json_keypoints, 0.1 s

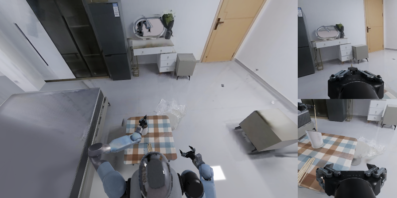R 301 -332 250, 79 21 -58, 26 -97 -1, 103. L 657 20 334, 92 -37 -14, -39 -91 -12, 2. Camera -46 17 1412, 66 -3 -75, -8 -100 -3
{"right": {"points": [207.3, -356.9, 320.4, 285.7, -272.0, 250.8, 317.3, -391.3, 250.2]}, "left": {"points": [547.0, 64.7, 351.3, 653.0, 10.3, 332.9, 661.5, 30.5, 335.5]}}

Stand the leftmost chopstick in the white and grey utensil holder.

{"left": {"points": [546.3, 64.8, 315.0, 652.5, 11.5, 295.8, 660.3, 29.7, 298.2]}}
